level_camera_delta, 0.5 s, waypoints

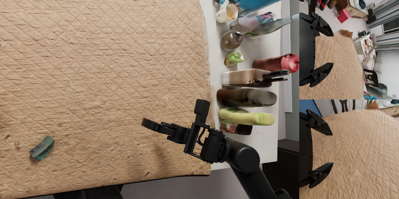R 305 750 -104, -46 86 21, 84 50 -22, 105. L -199 693 176, 27 59 76, 92 8 -39, 105. Camera 851, 38 93 -3, 93 -38 0

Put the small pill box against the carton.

R306535514524452505500 L500500500
